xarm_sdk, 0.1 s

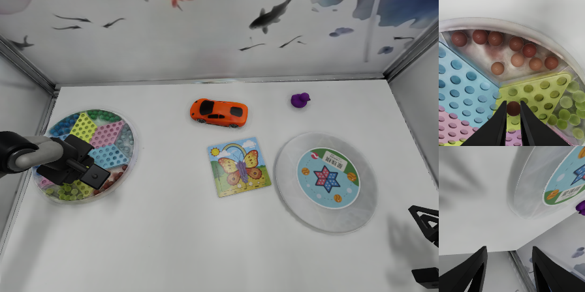R 377 -460 86, 69 7 -72, 39 80 46, 43. L 500 322 46, -1 0 -100, -88 48 1, 12. Camera 350 -4 551, 39 -2 -92, -1 -100 1
right.set_servo_cartesian([376.9, -460.0, 85.6, 147.4, 31.8, 135.5])
right.set_gripper_position(410)
left.set_servo_cartesian([499.7, 321.8, 46.3, 179.6, 0.0, -118.8])
left.set_gripper_position(117)

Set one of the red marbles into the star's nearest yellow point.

right.set_servo_cartesian([376.7, -459.8, 85.3, 147.4, 31.7, 135.5])
right.set_gripper_position(427)
left.set_servo_cartesian([499.6, 321.1, 41.8, 179.9, -0.3, -119.1])
left.set_gripper_position(76)
